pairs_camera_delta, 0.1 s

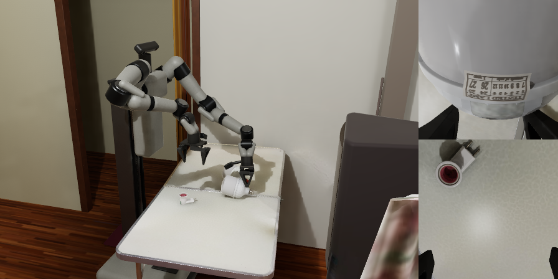R -67 95 1714, 1 95 31, 93 11 -36, 89. L 184 215 1865, 2 100 6, 15 -6 99, 49. Camera 914, 0 -94 -34

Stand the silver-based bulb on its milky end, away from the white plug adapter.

L: position x=-13 y=+2 z=+12 rotation rx=+1.3 ry=-0.6 rz=-0.4 grip=+1
